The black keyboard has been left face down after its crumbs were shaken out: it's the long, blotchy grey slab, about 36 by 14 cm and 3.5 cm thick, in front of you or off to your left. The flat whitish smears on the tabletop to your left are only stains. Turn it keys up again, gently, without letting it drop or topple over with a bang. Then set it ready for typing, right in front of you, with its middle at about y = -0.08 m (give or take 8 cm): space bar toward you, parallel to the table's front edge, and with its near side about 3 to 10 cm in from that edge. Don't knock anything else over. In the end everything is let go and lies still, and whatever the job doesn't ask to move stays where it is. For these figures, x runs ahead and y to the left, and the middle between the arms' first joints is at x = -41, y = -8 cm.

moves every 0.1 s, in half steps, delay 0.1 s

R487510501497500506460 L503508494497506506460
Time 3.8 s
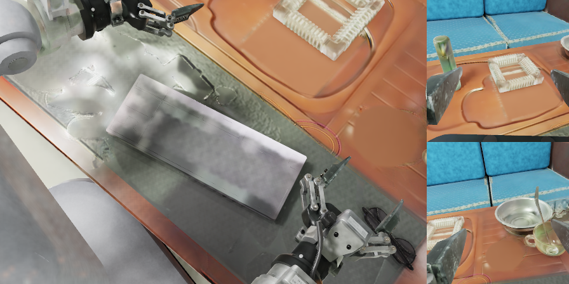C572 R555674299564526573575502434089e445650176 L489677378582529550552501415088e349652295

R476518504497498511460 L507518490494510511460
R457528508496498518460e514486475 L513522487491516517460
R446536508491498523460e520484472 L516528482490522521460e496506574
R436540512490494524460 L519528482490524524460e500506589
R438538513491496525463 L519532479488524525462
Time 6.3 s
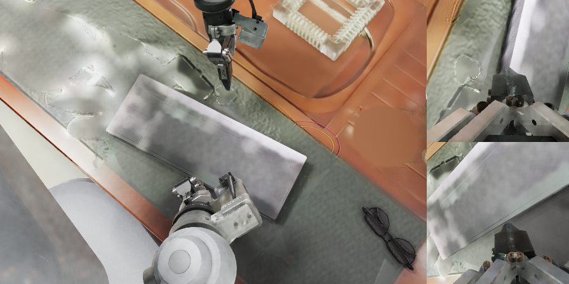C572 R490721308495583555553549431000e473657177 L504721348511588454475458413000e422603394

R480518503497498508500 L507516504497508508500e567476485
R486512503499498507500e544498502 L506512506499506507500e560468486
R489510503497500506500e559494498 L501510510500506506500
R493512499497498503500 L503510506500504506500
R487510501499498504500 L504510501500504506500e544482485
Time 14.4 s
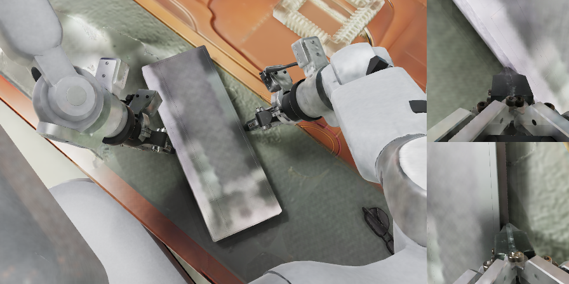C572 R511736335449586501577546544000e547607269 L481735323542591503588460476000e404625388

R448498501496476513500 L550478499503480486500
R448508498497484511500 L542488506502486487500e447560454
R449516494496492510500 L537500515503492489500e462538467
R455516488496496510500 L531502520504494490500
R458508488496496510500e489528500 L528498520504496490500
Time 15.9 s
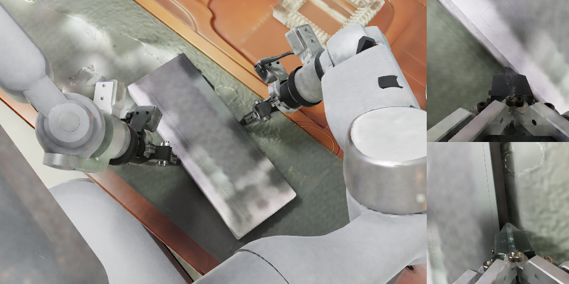C572 R509739338446584493570550551000e541613277 L483737319544589508589457485000e389642376

L507496507
R501478504500502503500 L501476501
R508458509500504503500 L494456497501502499500
R514436497500518500500 L494440508500512497500e455478505
R516428482499530499500 L493438521499520499500e436462509
R516448468497534500500 L487462532497518500500
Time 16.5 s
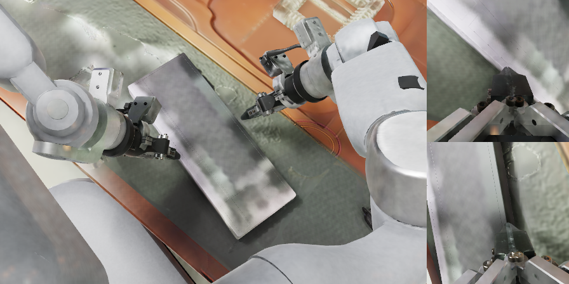C572 R511731338445584497574550544000e545608272 L483728321546589506587456479000e385638377

R512472469499534501500 L491480531499520499500
R509490460499536501500 L491494542500522500500
R513494456499538501500 L491496548500522500500
R512496449497536503500e526476424 L489500558501520499500
R512498446497536503500e521468430 L485504562501520499500
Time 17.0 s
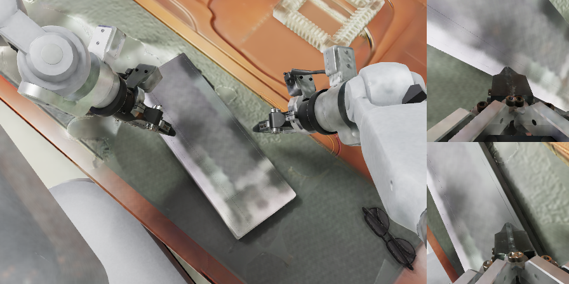C572 R515725330447584514585551516000e556603249 L481724330547588495581455463000e375626382

R523502441496536499500 L485504565500520500500
R522502439496536499500 L488504568501520501500
R518502444497536500500 L488504568501520501500e475470500
R515500446499536501500e505476431 L488506565500520500500e476474498
R516502445499538501500e504472435 L485508568500520500500
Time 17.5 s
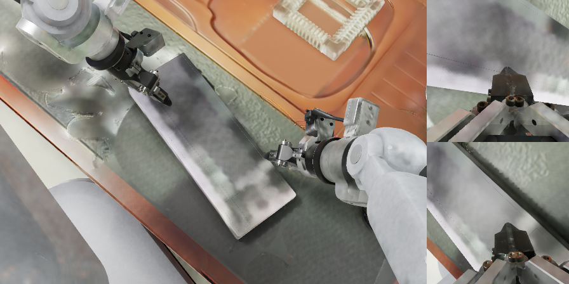C572 R520725318455584529585551487000e559599230 L478723344546588485571454448000e368615384

R520504441496536499500 L484510566501520501500
R520504441494536500500 L487508569503520500500
R518504444496538501500 L487508566501520499500
R518506444497538500500 L487508569500520500500
R513506445497534500500 L485508565501518501500
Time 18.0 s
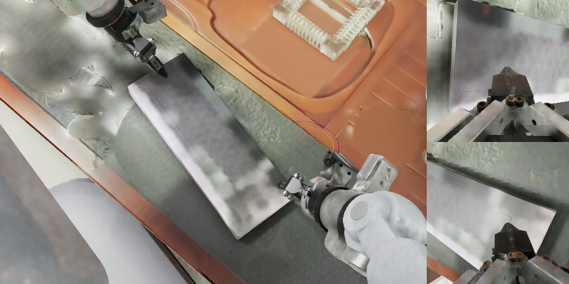C572 R526726306467585540576549458000e559595213 L475724358544587476559452434000e366610384

R506504463499522501500 L491508548501510501500
R505504470499518501500 L491506534500508500500
R507504473499518501500 L493506530500510500500
R506504472499516501500 L493506530501508501500
R507504476497514500500 L494506523500506500500
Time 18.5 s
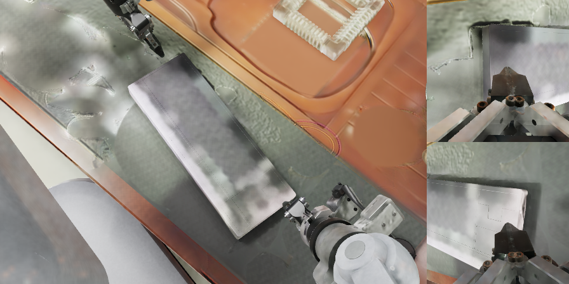C572 R528726298475586545566549443000e556595201 L473725369541587472551453428000e367609385

R504504482499510499500 L496504516500506500500
R503504486500508500500 L494506514499506501500e515488510
R503504483499510501500 L497504511e518484513
R506504483497510500500 L493506515501504501500
R504504484499510499500 L493506513501506501500
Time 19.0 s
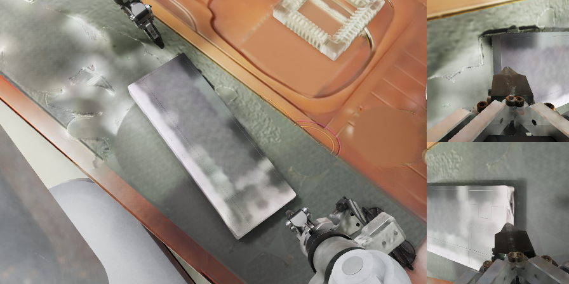C572 R530727294479586547560549437000e554594197 L473725373540587470547452426000e369607387

R503504489500506500500 L493506507
R499504490 L494506503
R500504494 L494506497e507494504
R501504496 L496506496e507494504
R501502496 L497504497
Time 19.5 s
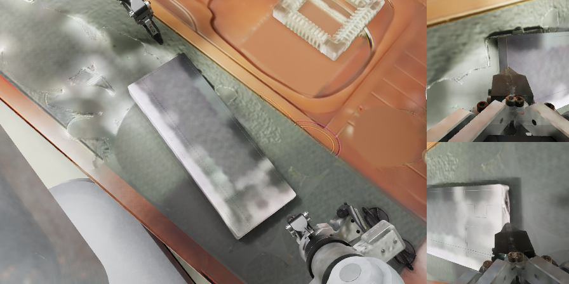C572 R530727293481586547558549435000e554594195 L473726375539587470546453425000e370606388

R501502496 L497502497
R503502497 L497502497
hold
hold
hold
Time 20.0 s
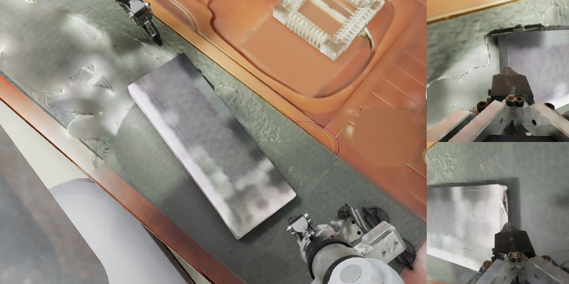C572 R530727293481586547558549435000e554595195 L472726374539587469546453425000e371606388

hold
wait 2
R489520500 L494518491
R476538501 L489538483
R466550500 L482552473
R467550501 L482554476
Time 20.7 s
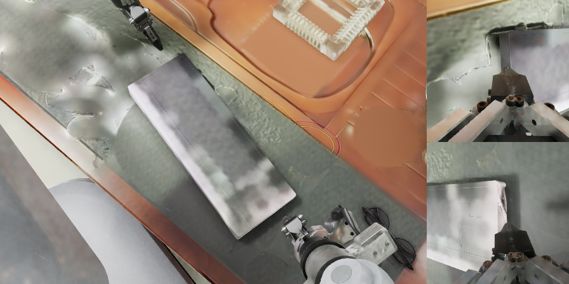C572 R528732293482586548558549435000e554597198 L472730373540587470546453425000e372607388

R477540505 L492542480
R486530508 L497532486
R491516511 L504518487e520500509
R491504514 L503510489e518494510
R491500514e499512501 L506502492
